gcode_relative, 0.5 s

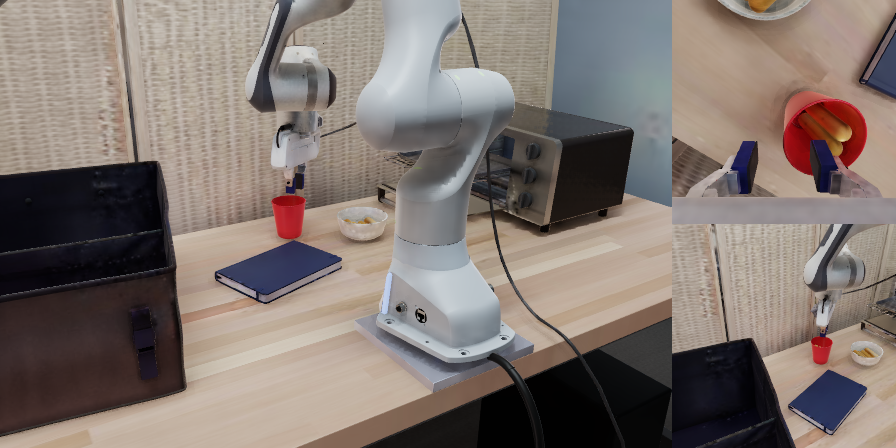R 509 -27 106, -5 9 -99, -64 76 10, 41. Camera -722 610 549, 80 -48 -36, -52 -86 0

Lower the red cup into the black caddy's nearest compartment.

G91 G1 X0.1 Y-0.1 Z0.3 A0.0 B0.0 C0.0 S40.9
